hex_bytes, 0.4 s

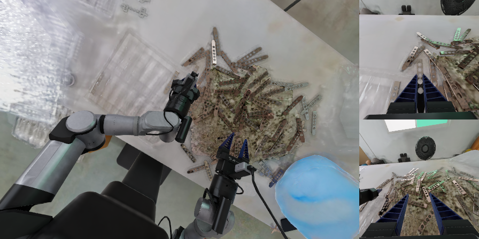R 235 582 -177, 41 38 83, 88 8 -47, 58. L 59 714 67, 36 61 71, 89 0 -45, 15. Camera 756, 0 98 -18, 100 0 0

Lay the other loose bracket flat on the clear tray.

7798077AC739663908A6A6AC72065A76D813875FFF
